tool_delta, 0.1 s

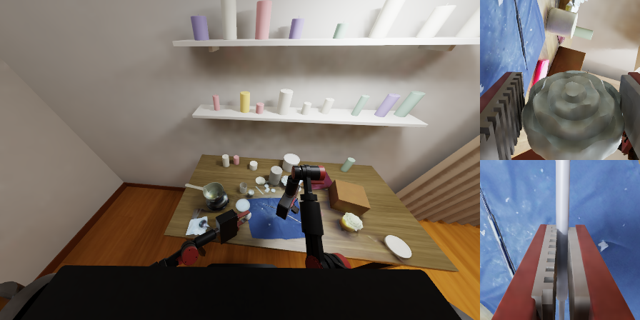R 216 656 306, 7 100 -4, -59 1 -80, 4. L 26 677 301, 83 18 52, 3 -96 29, 39. Base. Camera 784, -1 69 73, 100 1 0

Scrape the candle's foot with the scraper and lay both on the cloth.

R499500497500501497496 L500501508500497484461 B500500500
